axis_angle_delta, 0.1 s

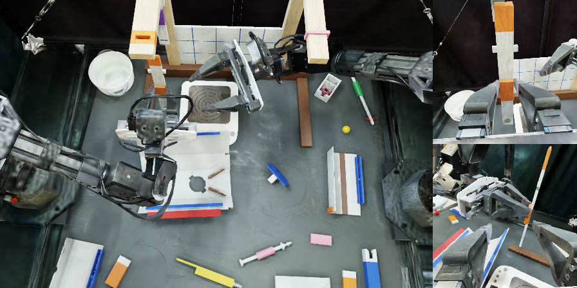R 157 74 227, -42 91 0, 89 42 16, 60. L 161 155 228, 100 3 1, 3 -100 -3, 22. Camera -183 23 836, 36 2 -93, 5 -100 0

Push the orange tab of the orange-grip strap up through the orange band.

right rotation: -0.38 -0.64 0.67 0.1
left position: 0.0 0.1 1.0; rotation: -0.80 -0.12 -0.59 0.8; gripper: 0.7
